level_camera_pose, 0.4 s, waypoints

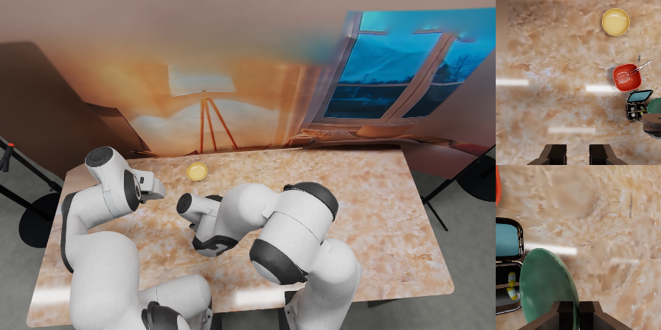R -92 1122 387, 43 90 4, 89 -43 15, 5. L -374 910 403, 2 100 2, 100 -2 7, 16. Camera 1235, -1 86 51, 100 2 0
R477780347543590504589457515005 L407727351502600502600498507016

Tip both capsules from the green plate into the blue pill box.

R475780346549587506586451515000 L407727351502600501600498507018
